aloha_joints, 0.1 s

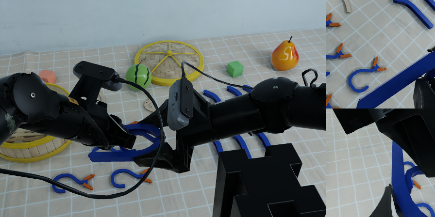R joints 39 88 -55 83 33 -103, 251 50 205, 20 86 -46, 98 -21 3, 71. L joints -27 73 -59 -26 47 25, 267 89 210, 34 -52 -78, -67 -72 19, 6. Camera -111 76 647, 70 -11 -71, -16 -99 0
[-0.469, 1.276, -1.023, -0.449, 0.823, 0.430, 0.06, 0.685, 1.534, -0.951, 1.445, 0.583, -1.799, 0.71]

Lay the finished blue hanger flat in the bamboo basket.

[-0.471, 1.276, -1.023, -0.448, 0.824, 0.425, 0.00, 0.685, 1.536, -0.961, 1.445, 0.590, -1.796, 0.67]
